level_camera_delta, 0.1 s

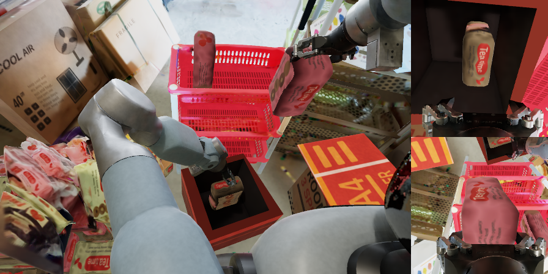R 273 364 496, -5 83 55, -100 -2 -5, 88. L 163 915 473, 43 88 22, -37 -6 93, 96. Camera 1227, 5 81 58, 100 -6 0

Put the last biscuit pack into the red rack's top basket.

R499498501501500500461 L500510495499502500501
